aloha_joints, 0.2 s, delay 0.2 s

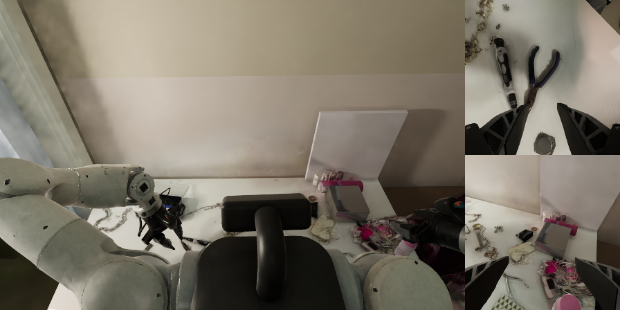R joints -145 -61 169 -130 36 44 62, 252 -405 245, 76 30 -58, 38 -93 1, 80. L joints 144 33 -110 -106 -25 -16 -47, 313 236 59, -16 -34 -93, -83 56 -7, 34. Camera -191 43 876, 75 1 -67, -1 -100 -1
[2.509, 0.572, -1.925, -1.844, -0.440, -0.278, -0.817, 0.43, -2.532, -1.061, 2.944, -2.275, 0.634, 0.764, 1.086, 1.00]

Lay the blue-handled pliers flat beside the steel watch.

[2.570, 0.673, -1.973, -1.813, -0.425, -0.306, -0.822, 0.42, -2.532, -1.061, 2.944, -2.275, 0.634, 0.764, 1.086, 1.00]
